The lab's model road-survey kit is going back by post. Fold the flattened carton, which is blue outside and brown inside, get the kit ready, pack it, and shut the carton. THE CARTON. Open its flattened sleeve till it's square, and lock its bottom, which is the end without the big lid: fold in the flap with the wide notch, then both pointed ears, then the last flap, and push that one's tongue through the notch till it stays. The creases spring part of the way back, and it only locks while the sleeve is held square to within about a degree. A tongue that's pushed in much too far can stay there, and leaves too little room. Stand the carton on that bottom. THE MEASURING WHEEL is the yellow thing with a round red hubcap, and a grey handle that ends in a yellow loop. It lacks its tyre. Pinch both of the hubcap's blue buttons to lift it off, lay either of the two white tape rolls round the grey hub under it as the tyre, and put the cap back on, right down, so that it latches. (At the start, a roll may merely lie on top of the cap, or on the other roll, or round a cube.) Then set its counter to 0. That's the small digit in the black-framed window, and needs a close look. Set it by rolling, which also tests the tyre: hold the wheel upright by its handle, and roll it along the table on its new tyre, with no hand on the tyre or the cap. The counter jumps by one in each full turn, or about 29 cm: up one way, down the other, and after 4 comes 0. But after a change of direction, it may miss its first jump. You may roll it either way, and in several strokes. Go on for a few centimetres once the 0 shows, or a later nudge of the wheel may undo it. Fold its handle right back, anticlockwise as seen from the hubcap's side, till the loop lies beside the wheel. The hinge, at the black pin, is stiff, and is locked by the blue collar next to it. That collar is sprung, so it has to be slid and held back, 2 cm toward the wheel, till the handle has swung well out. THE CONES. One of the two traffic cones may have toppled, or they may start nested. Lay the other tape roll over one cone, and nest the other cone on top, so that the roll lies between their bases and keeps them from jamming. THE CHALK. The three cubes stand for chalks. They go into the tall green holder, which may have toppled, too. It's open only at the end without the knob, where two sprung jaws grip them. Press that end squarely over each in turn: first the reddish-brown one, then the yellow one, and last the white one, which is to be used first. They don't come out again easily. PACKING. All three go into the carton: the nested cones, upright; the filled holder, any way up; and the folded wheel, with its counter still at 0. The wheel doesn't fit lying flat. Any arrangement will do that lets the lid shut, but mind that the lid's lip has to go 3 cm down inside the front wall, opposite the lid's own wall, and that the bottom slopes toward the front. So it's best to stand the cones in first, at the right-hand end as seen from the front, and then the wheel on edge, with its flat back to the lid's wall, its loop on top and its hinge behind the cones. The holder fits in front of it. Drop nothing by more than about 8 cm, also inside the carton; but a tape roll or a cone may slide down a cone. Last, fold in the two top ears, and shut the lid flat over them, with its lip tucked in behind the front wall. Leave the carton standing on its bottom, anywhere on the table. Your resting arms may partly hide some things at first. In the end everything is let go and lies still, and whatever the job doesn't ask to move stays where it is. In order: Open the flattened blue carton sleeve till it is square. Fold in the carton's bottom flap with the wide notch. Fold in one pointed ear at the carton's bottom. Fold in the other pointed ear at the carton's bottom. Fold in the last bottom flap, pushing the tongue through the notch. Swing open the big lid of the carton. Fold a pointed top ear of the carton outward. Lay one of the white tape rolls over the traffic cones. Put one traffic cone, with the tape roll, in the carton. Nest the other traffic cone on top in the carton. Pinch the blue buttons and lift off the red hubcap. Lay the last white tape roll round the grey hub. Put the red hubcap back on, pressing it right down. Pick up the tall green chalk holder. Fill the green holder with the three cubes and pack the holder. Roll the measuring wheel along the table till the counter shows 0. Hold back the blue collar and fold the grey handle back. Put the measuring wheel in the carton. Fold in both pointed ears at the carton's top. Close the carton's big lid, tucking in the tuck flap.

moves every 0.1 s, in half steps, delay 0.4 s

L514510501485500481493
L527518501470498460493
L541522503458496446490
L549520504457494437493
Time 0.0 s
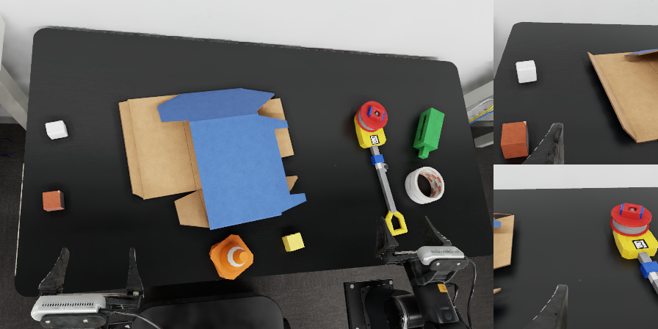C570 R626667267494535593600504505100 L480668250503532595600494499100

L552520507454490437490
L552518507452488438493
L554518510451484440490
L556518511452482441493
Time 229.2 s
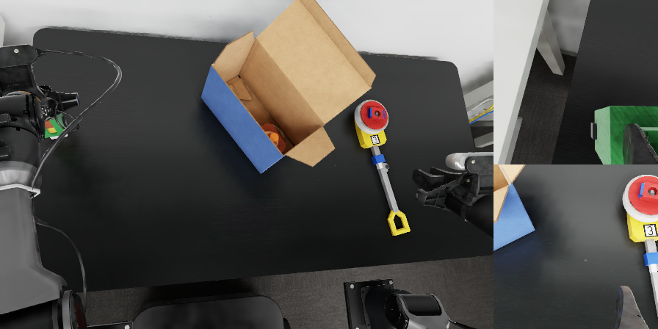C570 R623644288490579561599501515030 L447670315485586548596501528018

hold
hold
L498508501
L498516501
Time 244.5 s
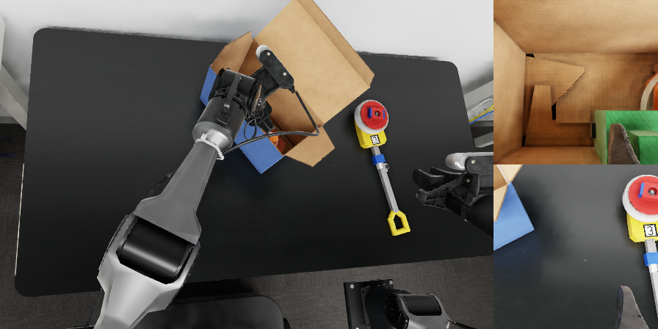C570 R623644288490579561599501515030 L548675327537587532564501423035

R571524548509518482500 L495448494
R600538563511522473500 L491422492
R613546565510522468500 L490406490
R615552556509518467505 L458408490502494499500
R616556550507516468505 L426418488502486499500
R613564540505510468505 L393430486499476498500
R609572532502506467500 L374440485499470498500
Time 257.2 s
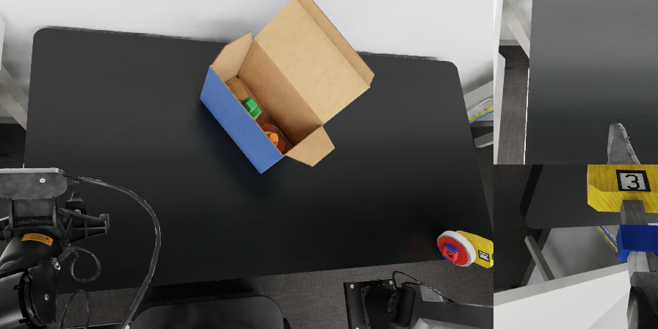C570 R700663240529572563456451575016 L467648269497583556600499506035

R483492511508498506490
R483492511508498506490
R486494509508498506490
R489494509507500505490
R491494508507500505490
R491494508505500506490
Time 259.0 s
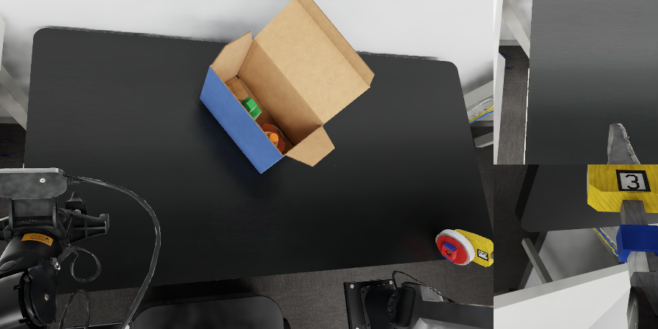C570 R699663241527571565456449574016 L467648269497583556600499506035

R505516503
R496510529497490497490
R486508555496478498490
R481508562496474498490
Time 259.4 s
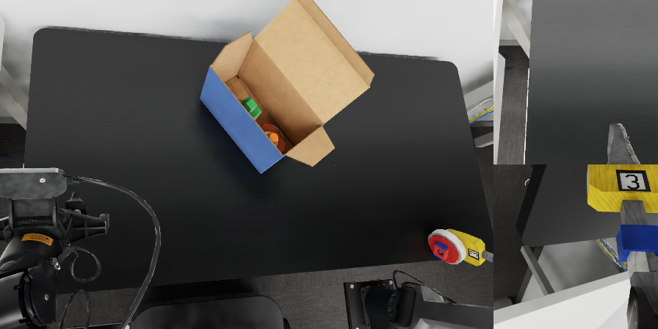C570 R698668241525572565457448574016 L467648269497583556600499506035

R475508567496472498490
R469508569497468497490
R471508562497472497490
R465508562497470497490
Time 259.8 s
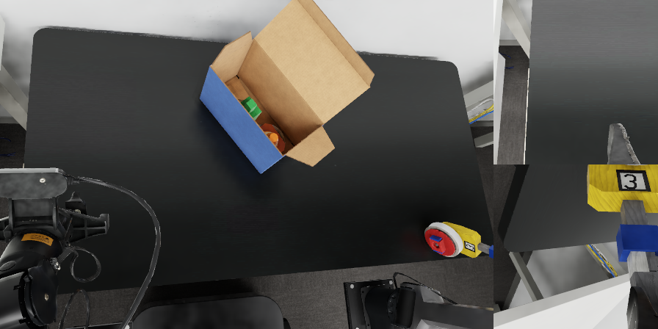C570 R696668247520571568452447570016 L467648269497583556600499506035

R458508565496468498490
R461508560496472498490
R456508560499470498490
R450508559497468497490
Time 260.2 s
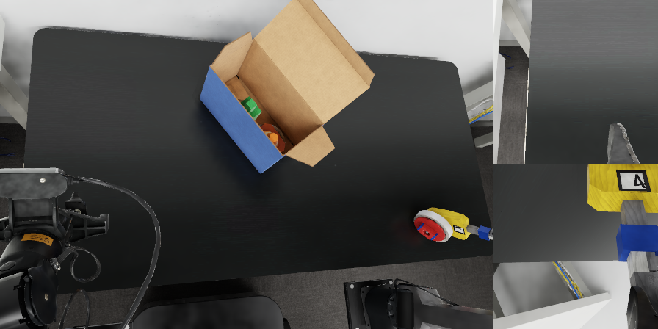C570 R692668258509571570441447561016 L467648269497583556600499506035

R455508552497472497490
R448508553497470497490
R442506552497468497490
R447506546497472497490
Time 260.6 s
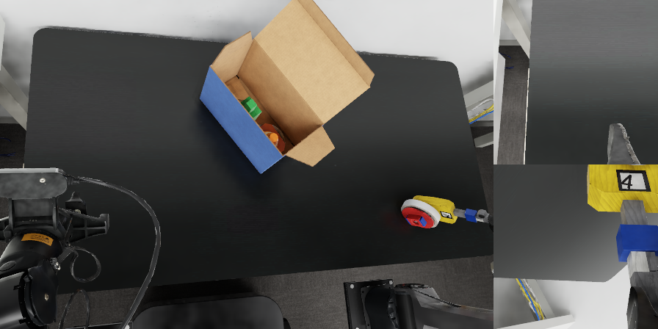C570 R685668269496571570431447550016 L467648269497583556600499506035

R440508544497470497490
R436506545497468497490
R441506538497472497490
R435508535497470497490
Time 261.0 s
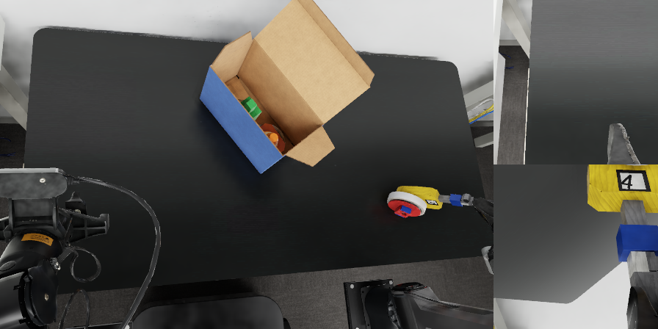C570 R675668279483571569423447535016 L467648269497583556600499506035

R433506534499468496490
R436506529499470496490
R432506527499468496490
R425506525499468496490
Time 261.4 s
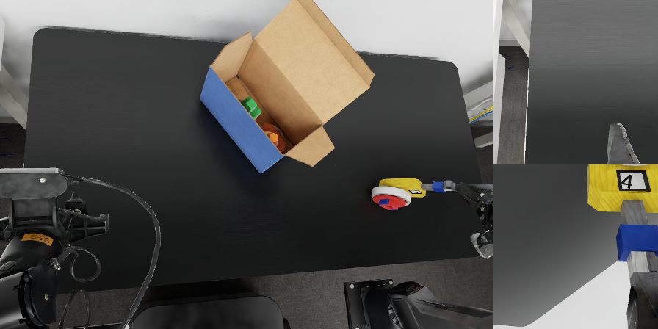C570 R666668286472571565418447523016 L467648269497583556600499506035

R432506522499470496490
R427506518499468496490
R423506516499468496490
R432506512499470496490
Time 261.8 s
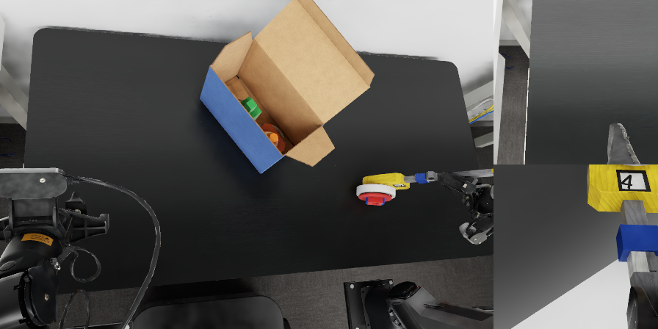C570 R653668292461570559416447507016 L467648269497583556600499506035

R427506508499470496490
R421508505499468493490
R430506503501470494490
R426506498501468494490
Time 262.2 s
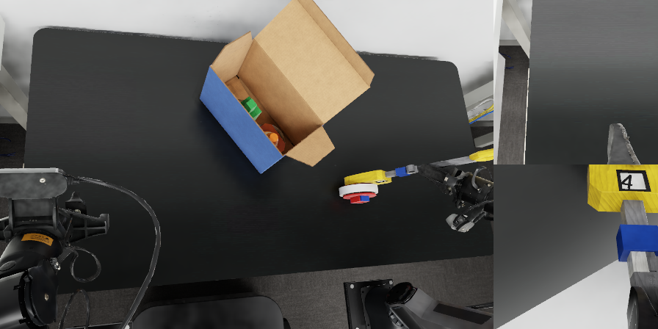C570 R642668295452570552416446494016 L467648269497583556600499506035

R425508494501468494490
R431506495501470494490
R429506489501468494490
R429506486501470494490
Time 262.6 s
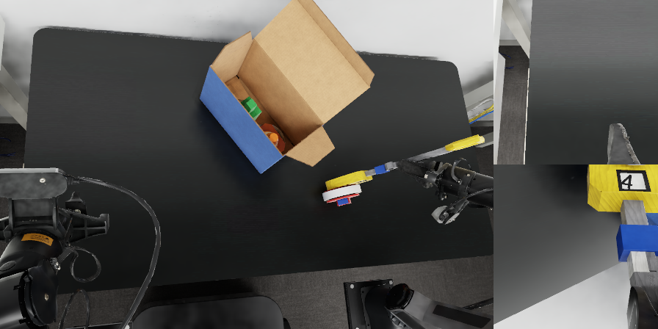C570 R630668296443570543418446480016 L467648269497583556600499506035

R433506485501472494490
R457506489501480494490
R468506490502484493490
R473506489503486495490
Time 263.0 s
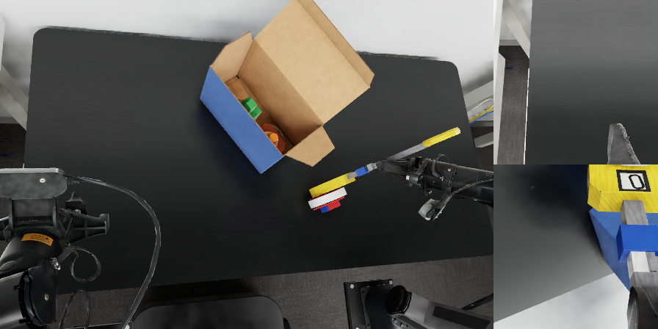C570 R617669295437570533423446466016 L467648269497583556600499506035

R473506489503486495490
R474506490503486495490
R480506491502488496490
R482506491502490496490
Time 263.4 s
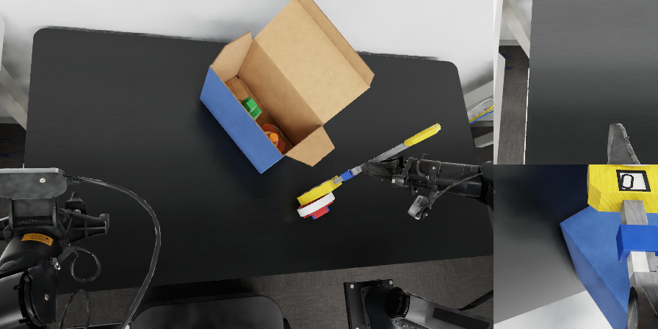C570 R608669294433570525427446457016 L467648269497583556600499506035

R484506493502490496490
R484506493502490496490
R485506494503492495490
R491506495502494496490
